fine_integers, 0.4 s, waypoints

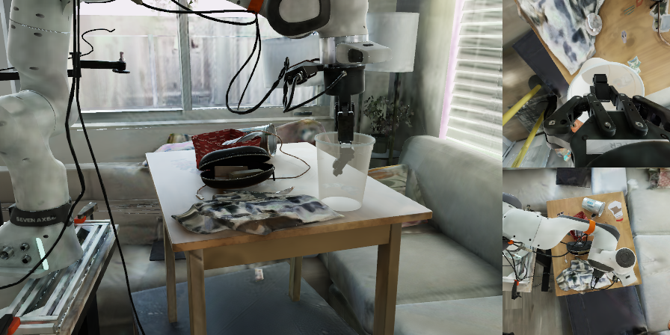R 641 -149 108, 8 -2 -100, 25 97 0, 32. Camera 389 -972 327, 8 95 -29, 100 -8 0
64097,-14888,10794,3911,30357,-120,3223

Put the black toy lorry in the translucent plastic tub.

64135,-14906,10547,3915,30340,-122,4723
